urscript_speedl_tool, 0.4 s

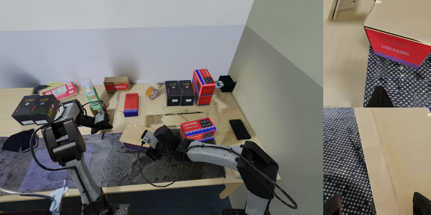R -71 694 382, -65 64 40, 42 -14 90, 69. L -290 686 497, 73 66 19, 16 11 -98, 0. Camera 810, -1 73 68, 100 1 0

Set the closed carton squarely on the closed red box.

speedl(in_tool([-0.072, 0.102, -0.070, -0.34, -0.02, 0.05]), a=5) # right
rq_move(174) # right
speedl(in_tool([-0.005, 0.015, 0.040, 0.03, 0.05, 0.00]), a=5) # left
rq_move(255) # left
